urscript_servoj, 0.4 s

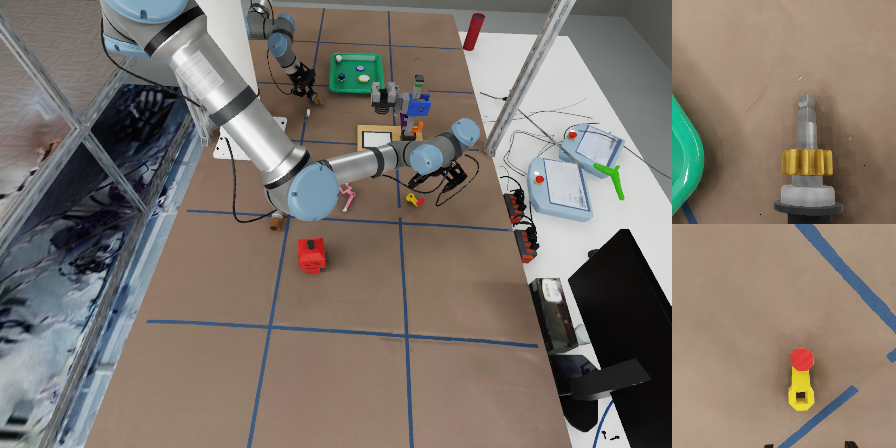R joints 58 -48 61 -78 145 85, 649 -289 100, -23 23 -95, -69 -72 -1, 48. L joints 1 -99 -119 -80 -69 -52, 210 291 29, 35 27 -90, -61 -66 -43, 27. Camera 410 -1103 1005, -3 57 -82, 100 6 1
servoj([1.0171, -0.8341, 1.0692, -1.3551, 2.5292, 1.4814]) # right
rq_move(116) # right
servoj([0.0146, -1.7251, -2.0789, -1.4007, -1.2021, -0.9126]) # left
rq_move(177) # left

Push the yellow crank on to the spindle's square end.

servoj([0.9800, -0.7992, 0.8904, -1.1647, 2.5122, 1.5391]) # right
rq_move(114) # right
rq_move(255) # left
